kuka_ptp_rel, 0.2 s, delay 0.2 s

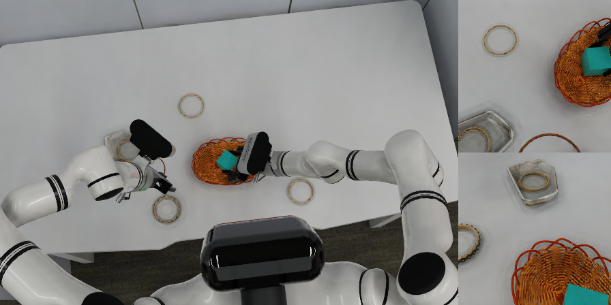R joints 53 101 -177 -59 -1 -1 72, 354 3 41, 28 57 -77, 90 -44 0, 46. L joints -52 -66 152 108 -63 -50 -26, 309 171 162, 19 -20 -96, -71 -71 1, 3. Camera 17 49 1366, 27 -3 -96, -12 -99 0

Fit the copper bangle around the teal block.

R: PTP_REL {A1 -0.01, A2 -0.04, A3 0.05, A4 -0.13, A5 0.00, A6 0.23, A7 -0.02}
R: GRIP(40.5)
L: GRIP(0.0)
